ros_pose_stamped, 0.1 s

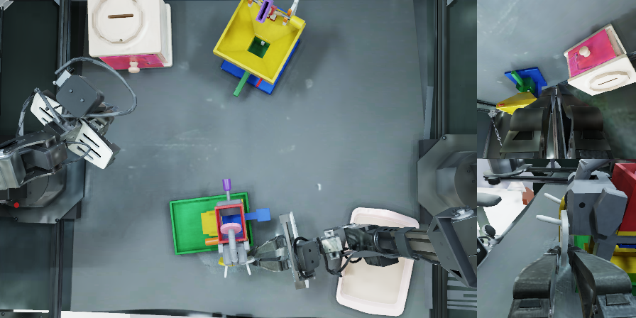R -164 -7 66, -23 96 -14, 97 23 -2, 4. L 122 246 203, 51 -35 -79, 62 78 6, 0. Camera 6 -4 876, 5 3 -100, 1 -100 -3
right_pose: {position: {x: -0.1638, y: -0.0069, z: 0.0659}, orientation: {x: -0.473, y: -0.589, z: -0.399, w: 0.519}}
right_gripper: {position: 0.0043}
left_pose: {position: {x: 0.1222, y: 0.2456, z: 0.2028}, orientation: {x: 0.323, y: 0.889, z: -0.079, w: 0.316}}
left_gripper: {position: 0.0000}

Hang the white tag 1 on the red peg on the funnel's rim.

right_pose: {position: {x: -0.1753, y: -0.0108, z: 0.0737}, orientation: {x: -0.473, y: -0.589, z: -0.397, w: 0.520}}
right_gripper: {position: 0.0000}
left_pose: {position: {x: 0.1221, y: 0.2454, z: 0.2024}, orientation: {x: 0.323, y: 0.889, z: -0.079, w: 0.315}}
left_gripper: {position: 0.0006}
